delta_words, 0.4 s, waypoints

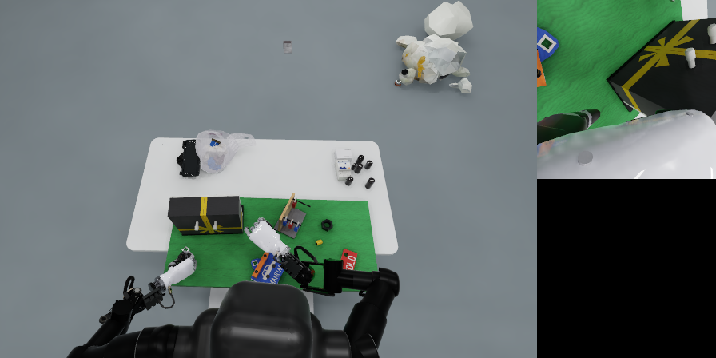R -45 1070 338, -53 80 27, -70 -60 39, 58, tips -57 103 188, -61 181 203, -63 120 151, -83 124 141, -103 129 132. L -331 1213 279, -17 76 63, 99 10 14, 30, tips 36 112 188, 38 179 198, 43 126 147, 64 131 139, 85 135 132. Camera 1286, 1 88 47, 100 -1 0

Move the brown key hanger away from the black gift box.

R right 0 open 6t500500500i500500500 L right 109 down 4 near 15 tipnear 1 cw 10 close 30m500500500
